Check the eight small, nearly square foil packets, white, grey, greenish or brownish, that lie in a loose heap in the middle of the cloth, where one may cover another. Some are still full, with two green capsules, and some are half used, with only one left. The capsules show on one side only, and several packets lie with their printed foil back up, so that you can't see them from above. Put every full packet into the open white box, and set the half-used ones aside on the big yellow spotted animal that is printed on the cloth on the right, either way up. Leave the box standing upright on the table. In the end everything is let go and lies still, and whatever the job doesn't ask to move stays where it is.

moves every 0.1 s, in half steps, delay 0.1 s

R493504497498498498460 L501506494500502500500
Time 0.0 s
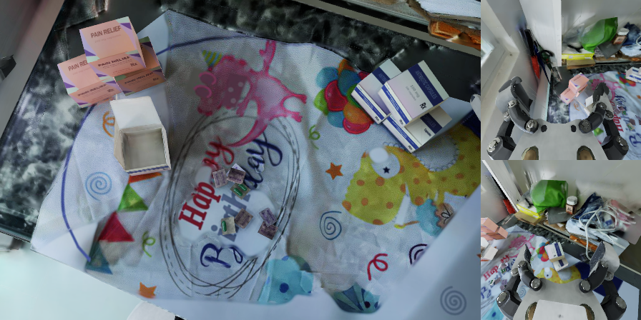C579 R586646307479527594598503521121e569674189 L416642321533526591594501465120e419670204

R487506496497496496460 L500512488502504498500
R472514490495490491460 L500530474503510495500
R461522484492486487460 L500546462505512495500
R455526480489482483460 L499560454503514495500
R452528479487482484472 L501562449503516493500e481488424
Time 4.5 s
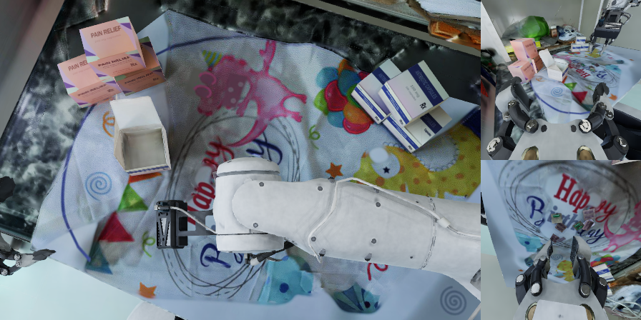C579 R494704272494600505495495600036e576638251 L421694272583494556556500417120e375640183

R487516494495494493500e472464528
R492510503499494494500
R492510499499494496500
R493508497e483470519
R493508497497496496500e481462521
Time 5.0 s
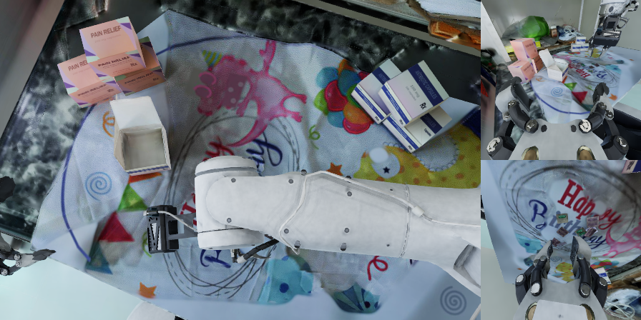C579 R491707270498600501490499600036e570634255 L421695272583495556556500417120e374639184

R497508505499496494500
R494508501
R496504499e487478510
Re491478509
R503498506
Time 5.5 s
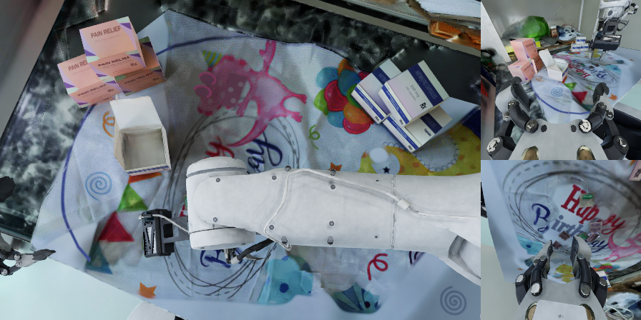C579 R490709269499600499488501599036e567629258 L421695272583495556556500417120e374639184

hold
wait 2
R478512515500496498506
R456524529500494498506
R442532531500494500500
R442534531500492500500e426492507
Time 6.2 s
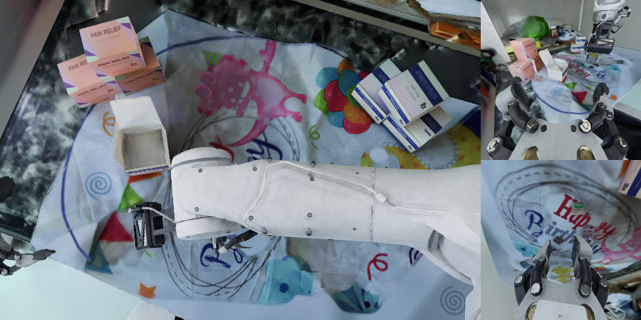C579 R484712274501600500485500599041e560628260 L421695272583495556556500417120e374639184

R448532530500492500500e428488507
R464540528
R475554520
R488544504
R496524499
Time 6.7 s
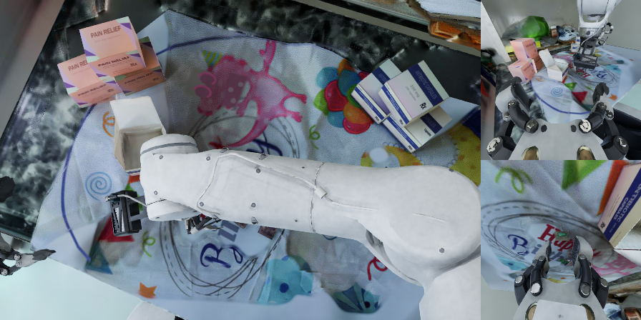C579 R474722280500600500481500598042e546630259 L421695272583495556556500417120e374639184

R498508498500498500460
R500504498500498500460
R500502500500500500471
R500502500500500500476
R500502500500500500476
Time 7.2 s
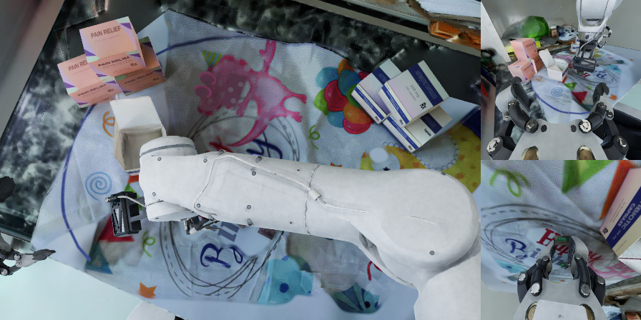C579 R474724280500600500481500598025e545631259 L421695272583495556556500417120e374639184

R500502500500500500476
R502492500
R502480500
R508454501
R514432502
R517438506
R515452504e520456513
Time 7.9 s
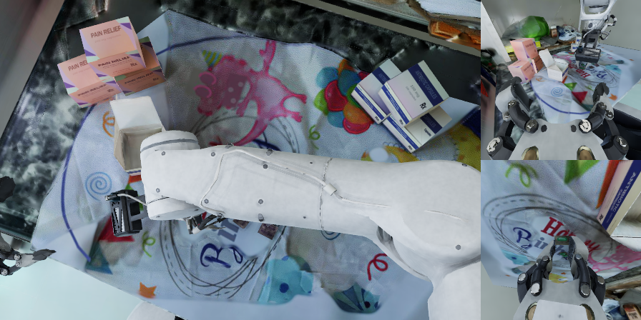C579 R476715279501600500481500598025e549627261 L421695272583495556556500417120e374639184

R510476501e507468509
R507490505
R502498502
hold
hold
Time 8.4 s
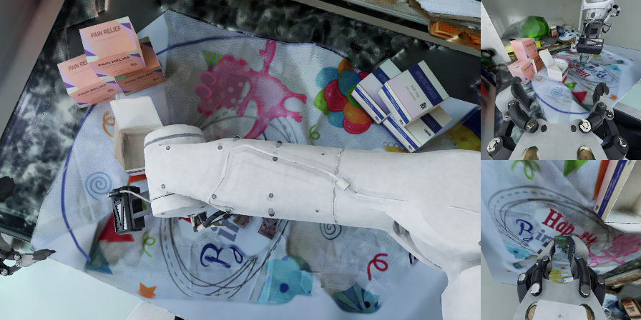C579 R478710280500600500481500598025e552622262 L421695272583495556556500417120e374639184

R518500499
R536502501498498500490
R559504505
R570504506500496498490
R574504505e558480497
R573504503
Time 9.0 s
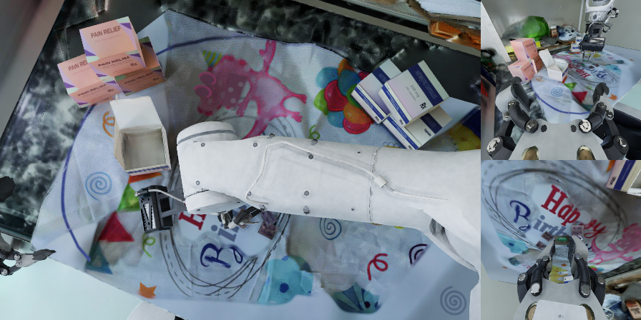C579 R489711280501600499479501598025e561620262 L421695272583495556556500417120e374639184

R576504507502496500490
R578504505
R547502501
R547502501
R559504503500496500490
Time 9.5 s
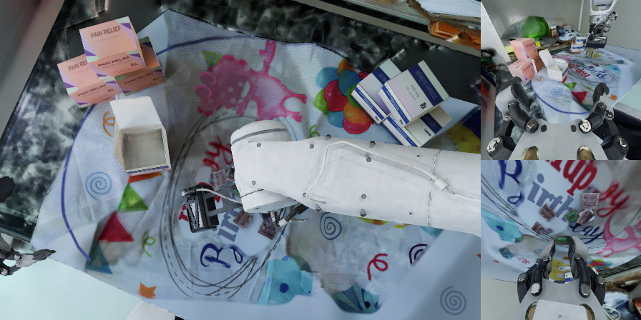C579 R505712281501600500477500597025e575617259 L421695272583495556556500417120e374639184

R580506506
R547502503e542504482
R547502501e541508478
R557504500498496502490
R575506503
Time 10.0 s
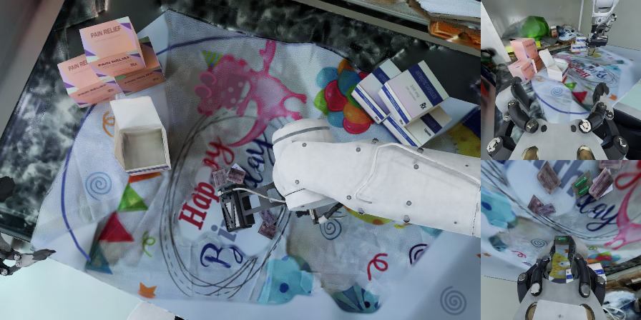C579 R519713282501600500475500597025e586616255 L421695272583495556556500417120e374639184

R547502503
R547502501
R559504501500496500490
R580506504
R547502503e532504473
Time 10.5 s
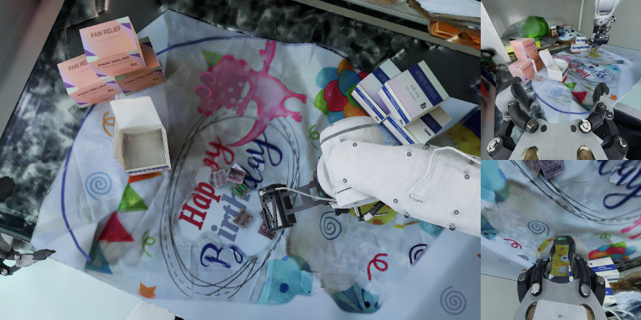C579 R534714283500600499473501596025e596615248 L421695272583495556556500417120e374639184

R547502501502498500490e530504473
R557504502
R577506501
R547502503
R549506503500500498490
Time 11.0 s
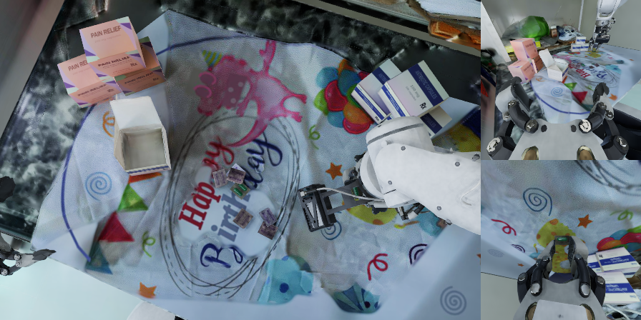C579 R548715283500600500471500596025e604614241 L421695272583495556556500417120e374639184

R559508503500496500490
R567510504
R549522503
R539536502
R526534496e495498507
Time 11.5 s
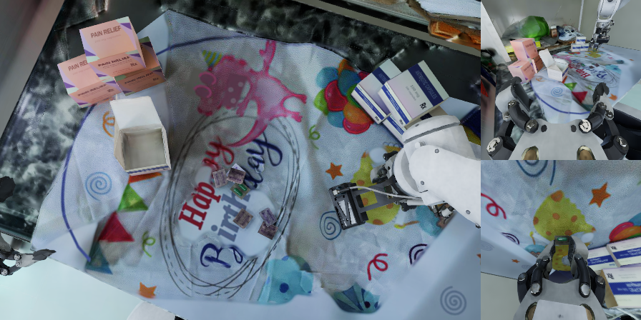C579 R560717285500600501470499595025e609614236 L421695272583495556556500417120e374639184

R518526495e492492511
R507510503500498498514
R505504503500498498508
R498500502500500500506
R500500500
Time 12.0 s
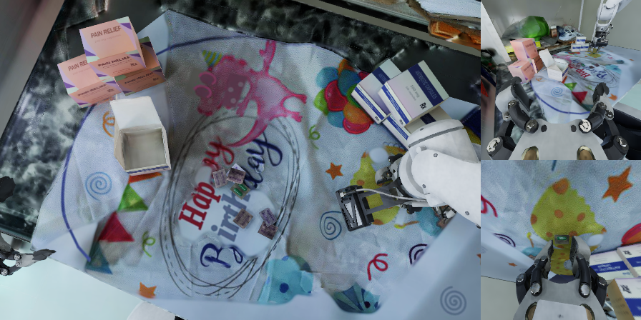C579 R563723284501600500470501595033e608614237 L421695272583495556556500417120e374639184

hold
hold
R496474501
R490448499
R480432503
R476432504
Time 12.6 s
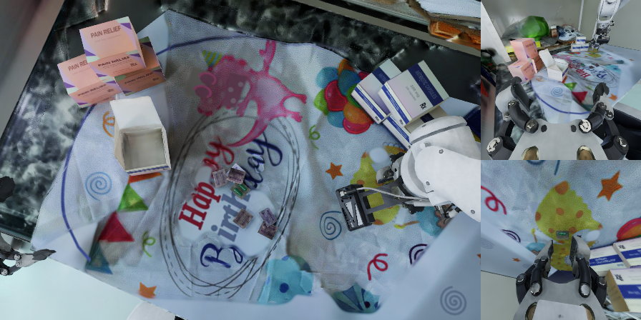C579 R562717284501600499470501596033e609612236 L421695272583495556556500417120e374639184

R484458504
R494484503
hold
hold
hold
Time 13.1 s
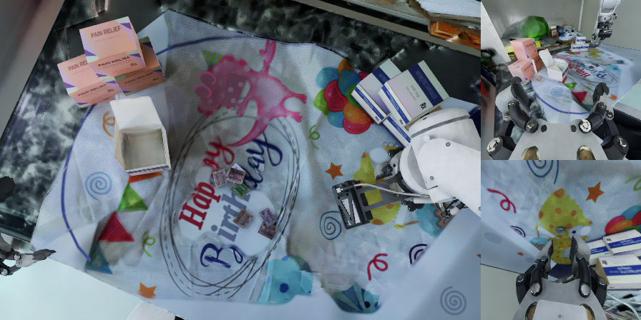C579 R560710284501600500470500595033e609608236 L421695272583495556556500417120e374639184

hold
R471502494500490500506
R442504488500482500506
R433506486500482500500
R433506486500482500500
R429506486500480500500
R425506485498480502500e456496543
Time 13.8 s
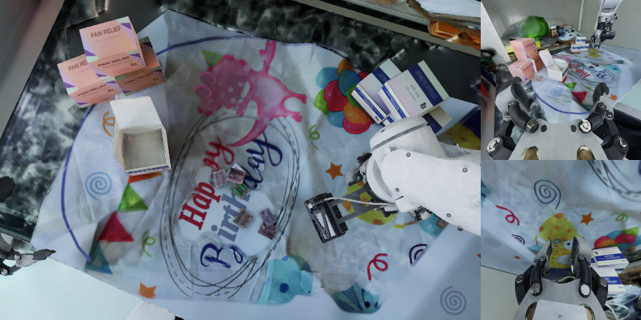C579 R547711281501600500458500591038e604609242 L421695272583495556556500417120e374639184

R425506483498480502500e452494544
R427504485500478500500
R427504485500478500500
R425506483500480500500
R425506485500480500500
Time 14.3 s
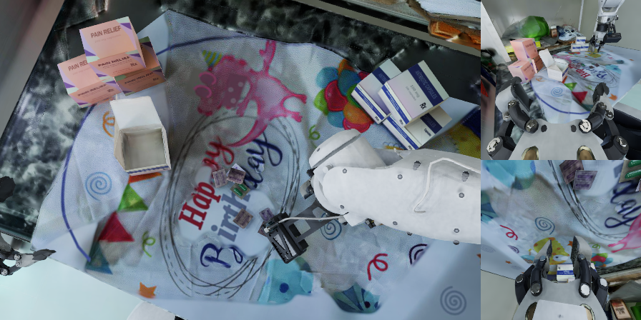C579 R528712277501600500442501582038e592609251 L421695272583495556556500417120e374639184

R425506485500480500500
R425506485500480500500
R427506485500480500500e434498530
R433506488500482500500e437494526
R456502492500488500500
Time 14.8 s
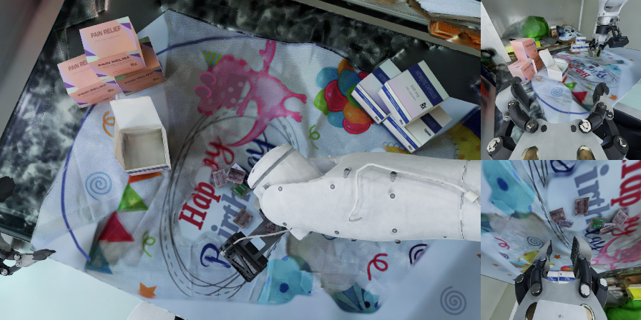C579 R510713273501600500429501571038e579611259 L421695272583495556556500417120e374639184

R465502493500490500500
R467504493500490500500
R467504493500490500500e463490512
R473502496500494500500e465484511
R480500501500494500500
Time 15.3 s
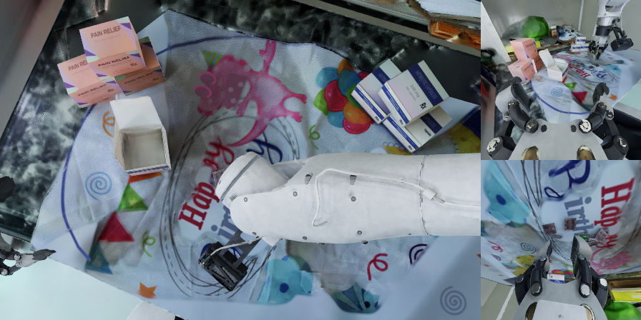C579 R502714271501600500424501564038e570610262 L421695272583495556556500417120e374639184

R484500500
R484502498502496500500
R481502497500496500500e475486506
R481502495500496502500e473482506
R490500501
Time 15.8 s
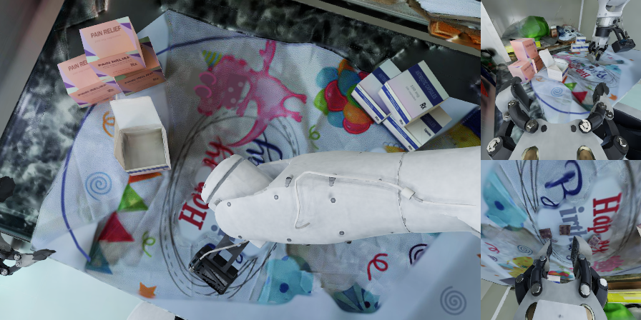C579 R498714270501600499421501562038e565609263 L421695272583495556556500417120e374639184

R496500501
hold
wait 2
R498518500
R498536502
R500546498
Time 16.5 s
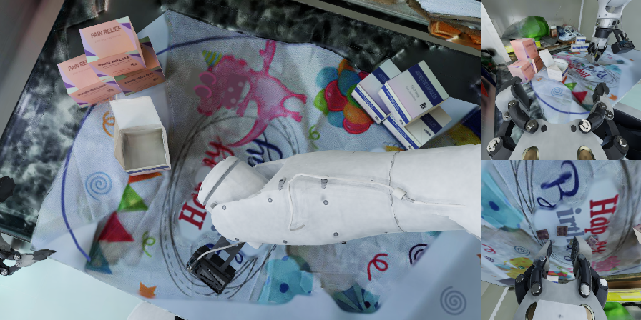C579 R496716271500600501421500561038e562608263 L421695272583495556556500417120e374639184

R498546498
R498532498e480512501
R500518498e482498503
R502506500500500498462
R502502502500500498462
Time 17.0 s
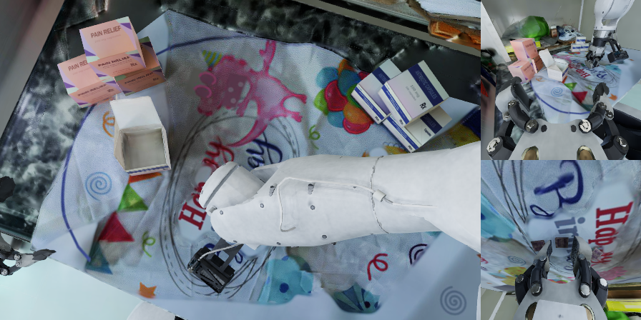C579 R496724270500600500421500561032e559612264 L421695272583495556556500417120e374639184

R500502502500500500474
R500500502500500500478
R502500502500500500478
R502502502500500500478
R500488502
R500474502
R494456501497510509490
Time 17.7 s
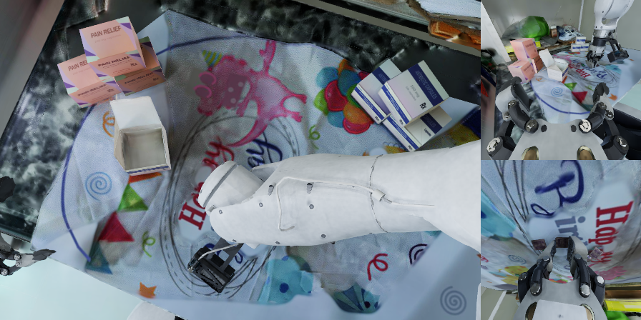C579 R496722270501600500420501561023e559611264 L421695272583495556556500417120e374639184

R486448502492518515490
R482446505491524520490
R479446505489526522490
R478448503487526524490
R476448504489526524490
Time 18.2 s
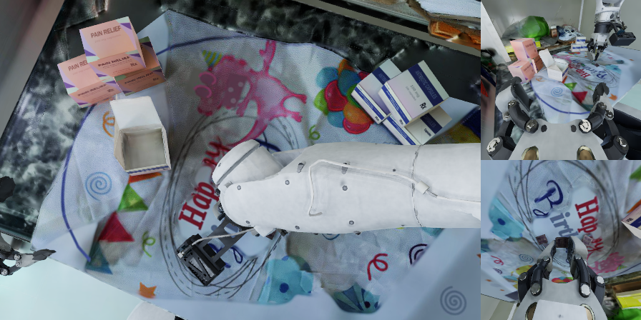C579 R492710271485599493433495574023e568606262 L421695272583495556556500417120e374639184

R478448503489526524490
R478448503487526524490
R479448505487528524490
R478448503489528524490
R478448501489526524490
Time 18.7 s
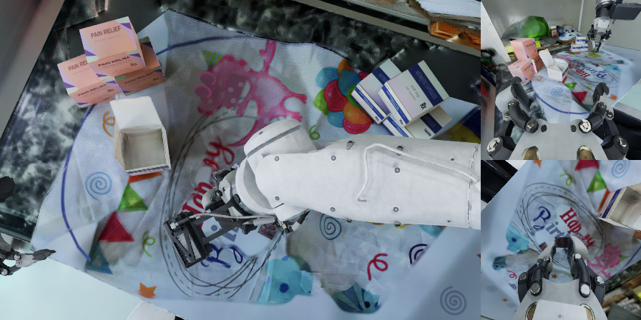C579 R487697272463592489454491588023e579604259 L421695272583495556556500417120e374639184

R478448501487526524490e545516477
R484458502491520520490e538518480
R488472500492516515490
R494486499495508507490
R498496500
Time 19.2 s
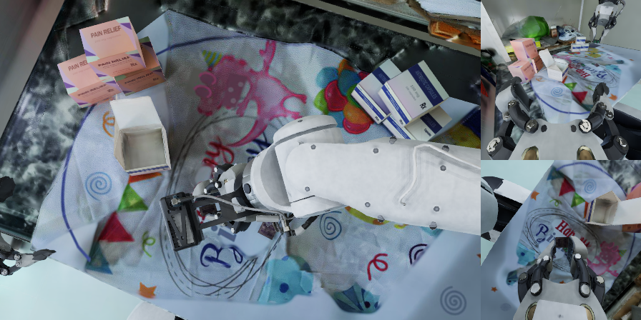C579 R483687273446584491472493596023e587606255 L421695272583495556556500417120e374639184

R500498500
hold
R488504512501502494490
R474510526504504487490
R458514543506506483490
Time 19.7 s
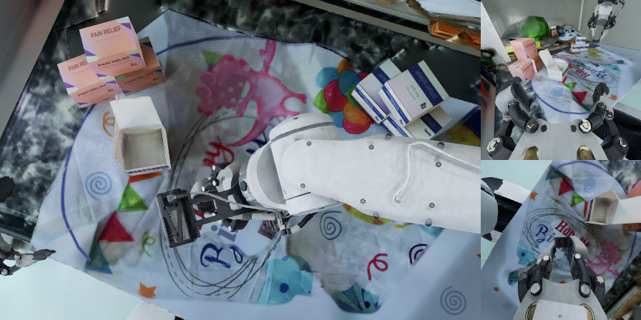C579 R482687274449586492473493596023e584606256 L421695272583495556556500417120e374639184

R451518550507508479490
R447518552507508477490
R466510529504504485490
R466512531504506487490e441514511
R460518542505508481490e419520512
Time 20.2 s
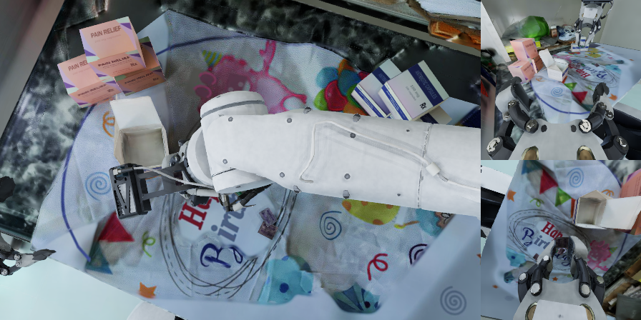C579 R472691285464593499478492597023e565605263 L421695272583495556556500417120e374639184

R444518547505508479490
R462512530502506486490
R464512532504506485490
R458518543505508481490
R446520546505508479490
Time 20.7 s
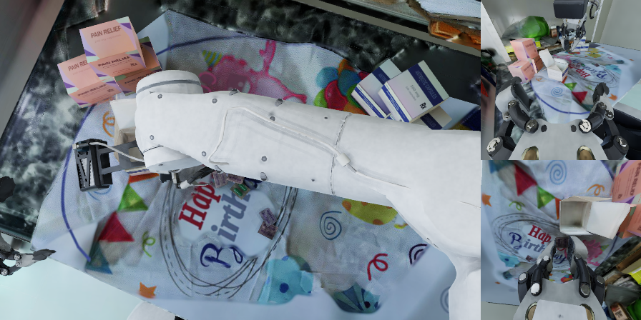C579 R462695295480598505483492598023e546609263 L421695272583495556556500417120e374639184

R457540539503508481490
R468558529504506485490e407564461
R486572512501504492490e442570466
R491578495
R499556494
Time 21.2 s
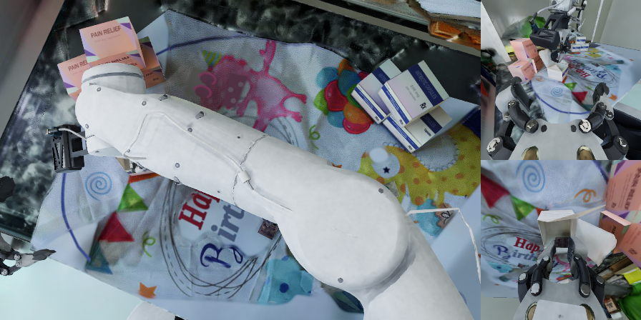C579 R454707303492599509486490598023e524619257 L421695272583495556556500417120e374639184

R501538496
R500534498
R500524498500500500514
R501510496500500500508
R500502500500500500506
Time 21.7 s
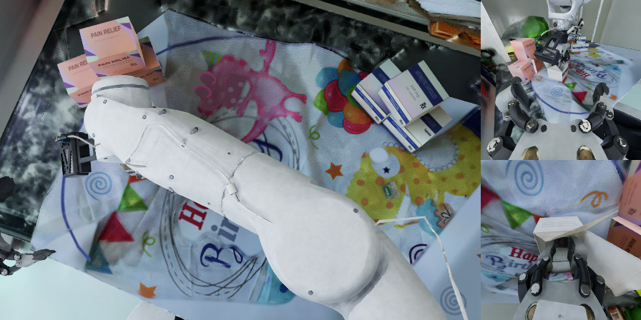C579 R454716302492599508486491599027e520625253 L421695272583495556556500417120e374639184

hold
hold
hold
R502466498
R500430498
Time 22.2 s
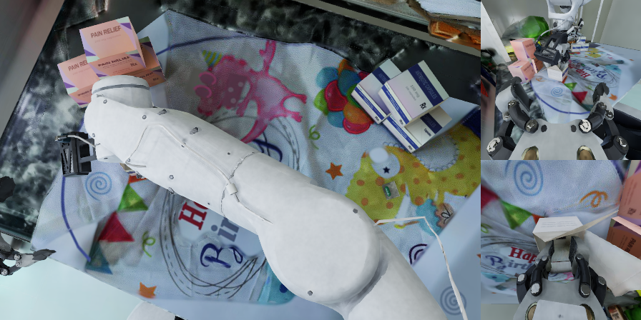C579 R454715302492599508486491599030e520625254 L421695272583495556556500417120e374639184

R499408504e542472526
R499406504e537476521
R494444499
R496480501
R502498502
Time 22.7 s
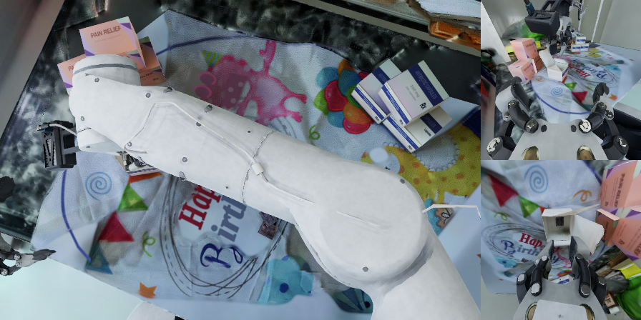C579 R454698302492599508486490599030e528619259 L421695272583495556556500417120e374639184

hold
R528496486498496498509
R554494470498490498509
R558494471500488498506
R558500471499488496500
R562504467497488496500
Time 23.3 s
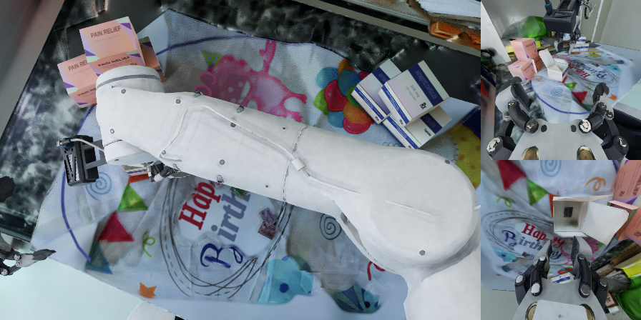C579 R462698297493600507479492597039e539618262 L421695272583495556556500417120e374639184

R564506468497488496500
R564514468499488496500
R564522468499486496500
R564526466497486496500
R564526466497488496500
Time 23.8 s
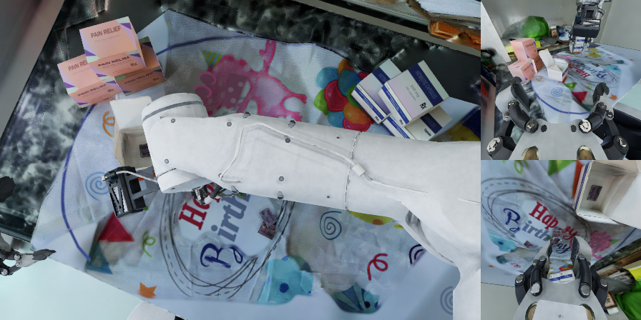C579 R476701289495600505469494595039e553617263 L421695272583495556556500417120e374639184

R562526467497488496500
R563526464497488496500
R563526464495488497500
R561526465495488497500
R554524470497490496500
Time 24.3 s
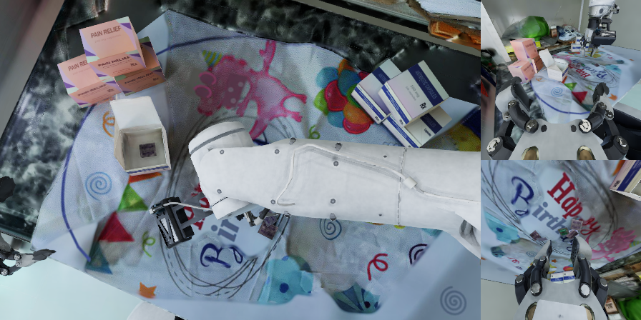C579 R493708280498600502457497590039e567618261 L421695272583495556556500417120e374639184

R539516476498492498500
R531514479498494498500
R530512483500494498500
R528512484
R522510487498496500500
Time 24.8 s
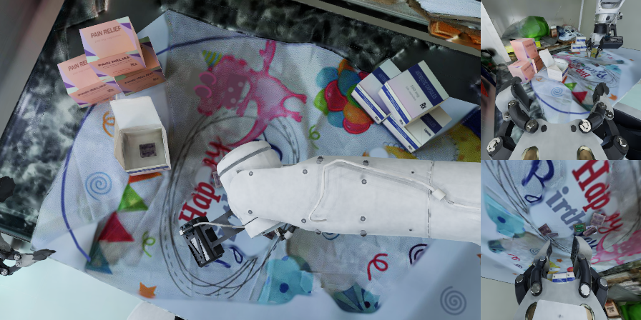C579 R502712275500600501451499587039e574618259 L421695272583495556556500417120e374639184

R517508489
R515506492500498498500
R513506492
R513506492500498498500
R515506492498498500500
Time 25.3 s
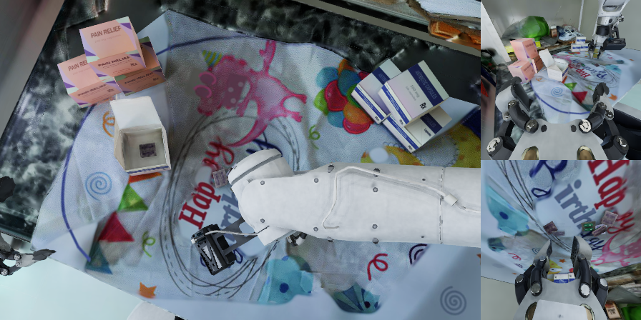C579 R505713273500600501449500586039e577619258 L421695272583495556556500417120e374639184

R511504492
R508502497
hold
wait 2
R502516498
R500532498
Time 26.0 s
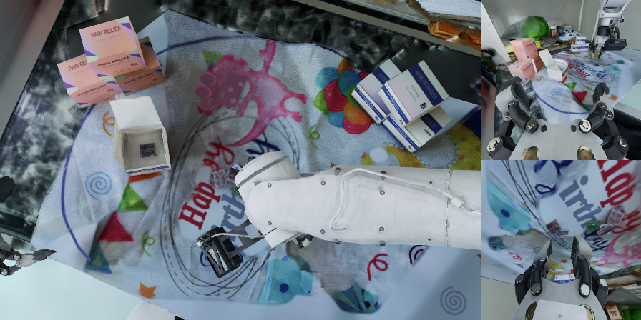C579 R507715272500600500448500586039e579619258 L421695272583495556556500417120e374639184

R500538498
R500534498
R500522500
R500512500
R498504500500500500461
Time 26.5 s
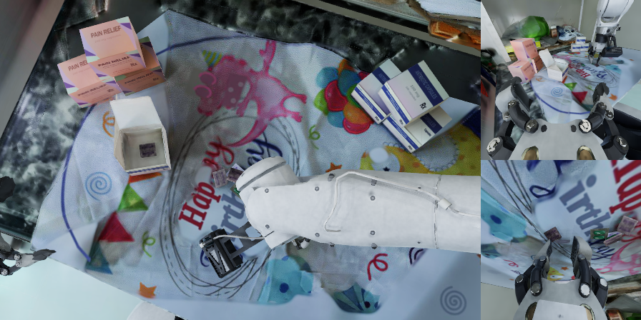C579 R507721271500600500448500586039e577623257 L421695272583495556556500417120e374639184

R498502500500500498461
R498502500500500498474
R500502500500500500493
hold
hold
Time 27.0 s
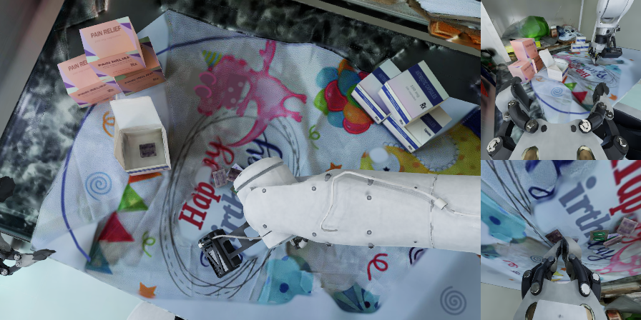C579 R507722271501600500448501585000e577623257 L421695272583495556556500417120e374639184

hold
R500488500
R500476500
R484452504499506508500
R473436506496510517500
R461426508495514523500e534488487
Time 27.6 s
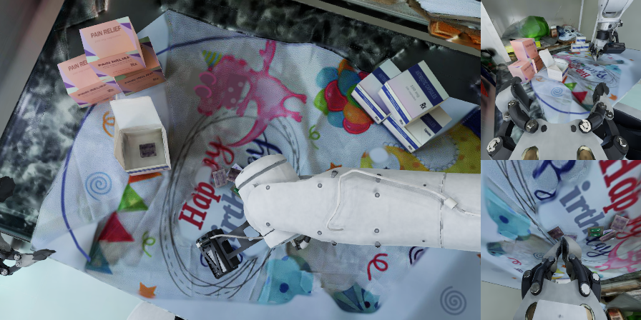C579 R505716271497600498450500587000e579621257 L421695272583495556556500417120e374639184

R454426507494516527500e534496485
R450426503492516529500
R450426503492516529500
R451426507492518529500
R453426507492518529500
